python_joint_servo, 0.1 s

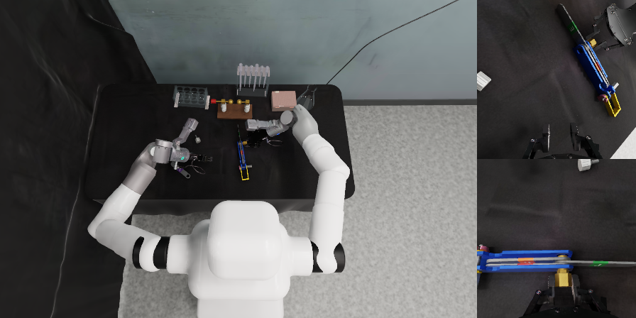R joints 76 17 -116 -36 61 -14 62, 501 -37 23, -13 70 -70, 99 17 -1, 21. L joints -26 50 34 -103 -95 65 17, 402 144 72, 21 -56 -80, -37 -81 47, 29. Camera -6 10 1245, 33 -1 -94, 2 -100 1
right.servo_j([1.324, 0.294, -2.021, -0.631, 1.060, -0.253, 1.090])
right.gripper.move(0.021)
left.servo_j([-0.450, 0.870, 0.587, -1.800, -1.661, 1.137, 0.297])
left.gripper.move(0.029)

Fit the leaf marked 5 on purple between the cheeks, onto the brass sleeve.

right.gripper.move(0.000)
left.servo_j([-0.557, 0.950, 0.722, -1.787, -1.381, 1.133, -0.042])
left.gripper.move(0.030)
